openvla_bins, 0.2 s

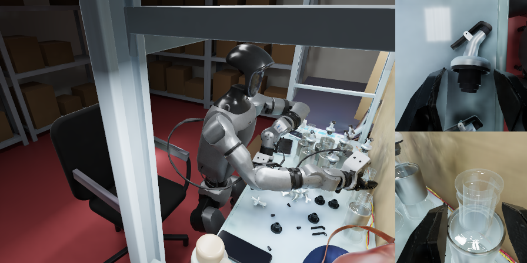R 537 150 773, 93 7 36, 30 45 -84, 49. L 234 185 926, -19 97 15, -86 -24 45, 44. Camera 610, 0 -89 -46

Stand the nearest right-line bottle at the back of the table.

108 127 122 128 128 128 160 131 119 124 122 125 132 179
